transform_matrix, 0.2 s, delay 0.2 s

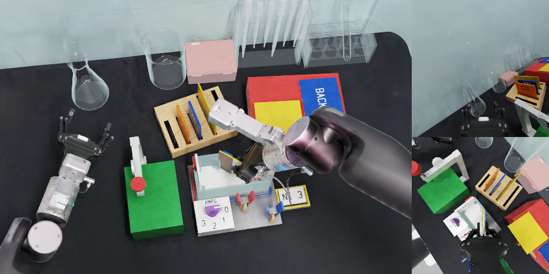R 492 -51 89, 25 40 -88, 84 -54 -1, 16. L 579 251 128, 96 -26 -8, -27 -89 -36, 69. Camera 96 35 1084, 42 -2 -91, -4 -100 0
right matrix: 0.480 0.841 0.250 0.492 0.741 -0.541 0.398 -0.051 0.470 -0.006 -0.883 0.089; gripper: 0.016
left matrix: -0.025 -0.274 0.962 0.579 -0.368 -0.892 -0.263 0.251 0.929 -0.361 -0.078 0.128; gripper: 0.069

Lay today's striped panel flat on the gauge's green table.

right matrix: 0.480 0.840 0.253 0.493 0.740 -0.543 0.398 -0.052 0.471 -0.004 -0.882 0.090; gripper: 0.014
left gripper: 0.066
